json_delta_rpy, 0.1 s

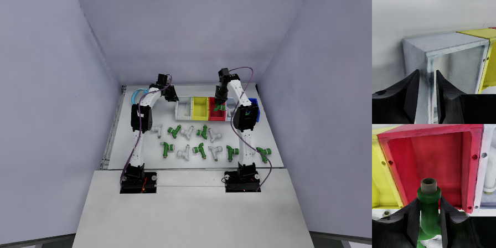R 490 -200 116, 28 8 -96, -16 -98 -13, 25. L 551 95 79, 45 -50 -74, -3 -84 54, 22. Camera -197 32 965, 52 -1 -86, -1 -100 0

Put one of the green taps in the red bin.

{"right": {"position": {"x": 2.1, "y": 0.8, "z": -1.0}, "rotation": {"roll": 0.1, "pitch": 0.0, "yaw": -0.2}, "grip": 0.10}, "left": {"grip": 0.03}}
